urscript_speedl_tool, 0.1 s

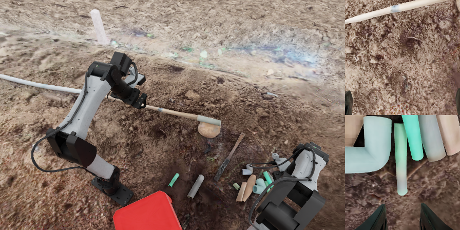R 434 787 301, -1 100 -6, 100 1 6, 34. L -162 584 598, 23 89 39, 86 1 -51, 98. Camera 1254, 0 75 66, 100 0 0

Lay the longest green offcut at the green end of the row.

speedl(in_tool([-0.009, 0.005, 0.134, 0.00, 0.10, -0.01]), a=5) # right
rq_move(164) # right
speedl(in_tool([0.000, 0.000, 0.000, 0.00, 0.00, 0.00]), a=5) # left
rq_move(0) # left
